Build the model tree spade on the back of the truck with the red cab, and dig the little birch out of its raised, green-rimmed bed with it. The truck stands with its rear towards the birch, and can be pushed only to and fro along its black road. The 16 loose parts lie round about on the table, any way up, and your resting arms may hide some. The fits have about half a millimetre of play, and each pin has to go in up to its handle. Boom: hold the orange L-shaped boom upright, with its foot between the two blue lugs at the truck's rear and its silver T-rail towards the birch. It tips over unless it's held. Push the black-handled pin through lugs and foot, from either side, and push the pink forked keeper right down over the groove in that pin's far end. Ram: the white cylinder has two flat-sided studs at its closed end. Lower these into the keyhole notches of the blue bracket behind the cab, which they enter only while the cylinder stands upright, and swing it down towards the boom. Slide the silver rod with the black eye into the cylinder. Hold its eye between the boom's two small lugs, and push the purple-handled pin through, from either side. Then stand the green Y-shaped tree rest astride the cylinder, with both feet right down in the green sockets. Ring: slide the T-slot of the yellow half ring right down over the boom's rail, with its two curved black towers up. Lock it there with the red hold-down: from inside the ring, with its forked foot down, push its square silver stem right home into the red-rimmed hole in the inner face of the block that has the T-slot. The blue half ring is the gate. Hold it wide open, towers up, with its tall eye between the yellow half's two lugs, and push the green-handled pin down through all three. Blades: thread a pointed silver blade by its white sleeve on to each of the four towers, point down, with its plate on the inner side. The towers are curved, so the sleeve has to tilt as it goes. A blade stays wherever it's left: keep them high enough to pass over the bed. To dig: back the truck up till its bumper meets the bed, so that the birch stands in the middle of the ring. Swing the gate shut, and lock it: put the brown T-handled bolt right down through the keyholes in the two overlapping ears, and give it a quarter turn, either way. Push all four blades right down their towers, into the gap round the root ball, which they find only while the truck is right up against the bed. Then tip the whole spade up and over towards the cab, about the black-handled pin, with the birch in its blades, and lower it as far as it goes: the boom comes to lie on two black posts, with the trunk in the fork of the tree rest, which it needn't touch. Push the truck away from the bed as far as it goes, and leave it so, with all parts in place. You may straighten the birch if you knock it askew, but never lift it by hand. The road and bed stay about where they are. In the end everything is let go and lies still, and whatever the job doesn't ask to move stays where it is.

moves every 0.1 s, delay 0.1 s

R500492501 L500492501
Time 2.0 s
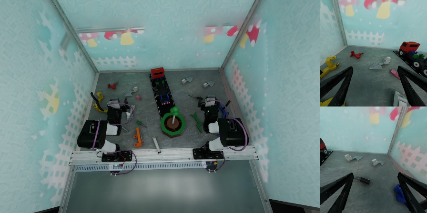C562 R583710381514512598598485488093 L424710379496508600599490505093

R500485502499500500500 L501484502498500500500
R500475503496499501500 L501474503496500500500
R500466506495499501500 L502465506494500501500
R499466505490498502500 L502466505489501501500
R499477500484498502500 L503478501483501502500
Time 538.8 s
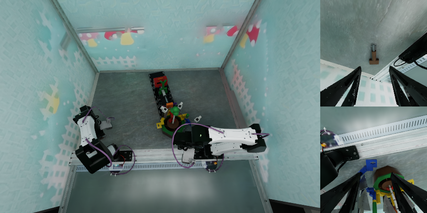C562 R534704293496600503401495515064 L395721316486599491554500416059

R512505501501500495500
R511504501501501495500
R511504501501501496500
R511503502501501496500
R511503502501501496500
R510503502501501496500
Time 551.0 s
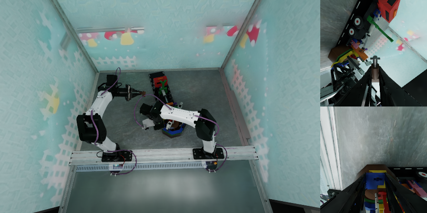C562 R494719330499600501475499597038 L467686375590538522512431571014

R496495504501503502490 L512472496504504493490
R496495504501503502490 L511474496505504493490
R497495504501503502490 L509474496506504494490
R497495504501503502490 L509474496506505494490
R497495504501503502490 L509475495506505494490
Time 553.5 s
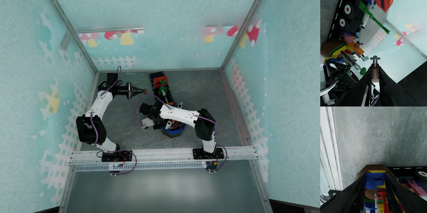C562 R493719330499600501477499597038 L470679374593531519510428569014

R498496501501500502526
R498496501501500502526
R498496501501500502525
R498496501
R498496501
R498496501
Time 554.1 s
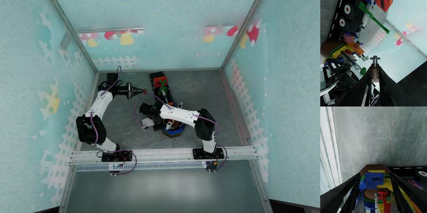C562 R494719330499600501478499597062 L470679374593531519510428568014

R498496501
R498496501
R498496501
R495490500
R492484499
R489475498
R488471495
R484467494500499499500
R481465494501499499500
R479462501505499503500
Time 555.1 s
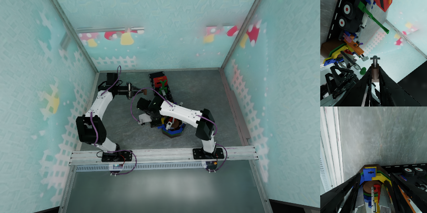C562 R487706333492600505480494598062 L470679374593531519510427568014

R481459507510499507500
R487460516514499511500
R488461522518500513500
R490460526520500516500
R489452530523500520500
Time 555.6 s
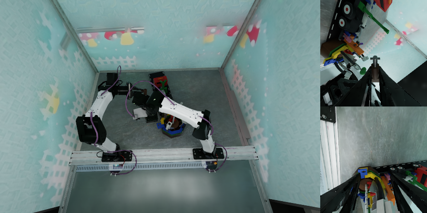C562 R481693338482597517482480596062 L470679374593531519510427568014

R492449533525501521500
R493450536526502521500
R494453537526503520500
R495454537526503520500
R496457535525504519500
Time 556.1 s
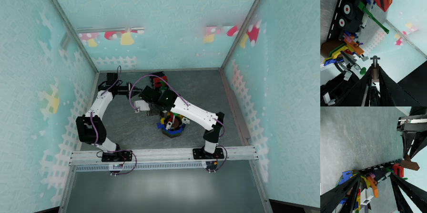C562 R481677347464584540492454588062 L470679374593531519510427568014

R497458533524504518500
R494464528520503515500
R493472523517502513500
R492479519513502510500
R494485515511501508500
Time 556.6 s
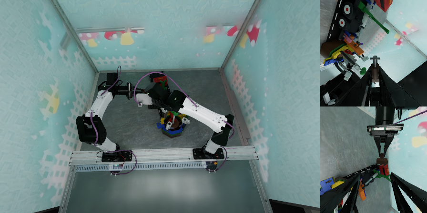C562 R482668356455568557504437578062 L470679374593531519510428568014

R493486514509501507500
R493489513509501506500
R493490512508501506500
R494492509507500505500
R495492507506500504500
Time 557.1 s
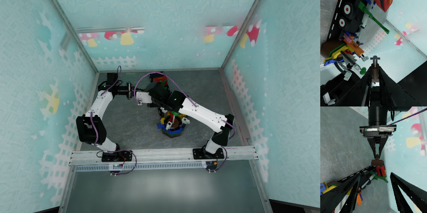C562 R481667359454564561507434575062 L470679374593531519510428568014

R496491506505500504500
R496491505505500504500
R496491504505500504500
R496491504505500504500
R497492504504499504500
R497492504504499503500
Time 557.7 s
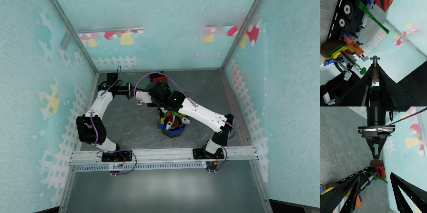C562 R481667360453563562508433574062 L470679374593531519510428568014

R497492504504499503500
R496492503504499503500
R495492502504499504500
R496492502504499504500
R495492502504499504500
R496492502504499503500
R496492502504499503500
R496492502504499503500
R496492502504499503500
R496492502504499504500
R496493502504499503500
R497493501503500503500
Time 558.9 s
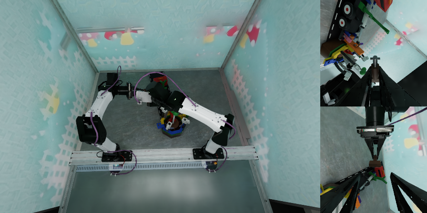C562 R480667361453562563508432573062 L470679374593531519510428568014

R498493501502500502500
R498494500
R498494500
R498494500
R498494500
R498494500
R498494500
R498494500
R498494500
R498495500
R498496500
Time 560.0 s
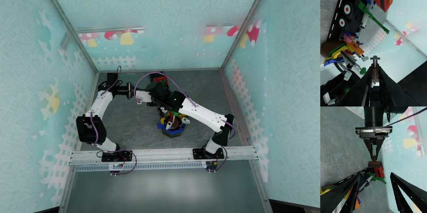C562 R480666361453561564509431572062 L470679374593531519510428568014

R499496499
R499496499
R499497499
R499497499
R495504504
R491511510501499502500
R488517514
R487525516
